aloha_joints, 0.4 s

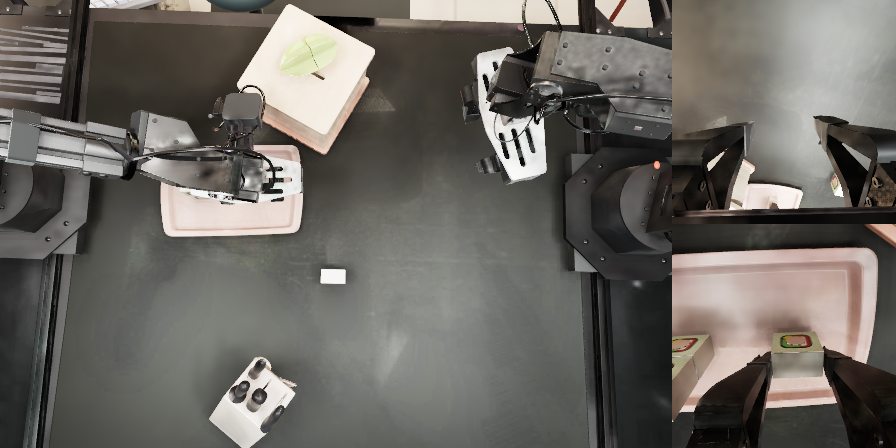R joints 0 13 26 8 52 -98, -18 -106 35, -13 1 -99, -6 100 1, 36. L joints -16 -12 30 2 73 150, -71 196 153, 0 0 -100, 97 26 0, 52. Camera 130 13 766, -14 0 -99, -3 100 1
[-0.275, -0.204, 0.528, 0.036, 1.280, 2.619, 0.99, -0.003, 0.226, 0.447, 0.134, 0.908, -1.719, 0.68]

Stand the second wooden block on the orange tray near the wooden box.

[-0.275, -0.204, 0.528, 0.036, 1.280, 2.619, 1.00, -0.001, 0.233, 0.451, 0.137, 0.908, -1.723, 0.48]
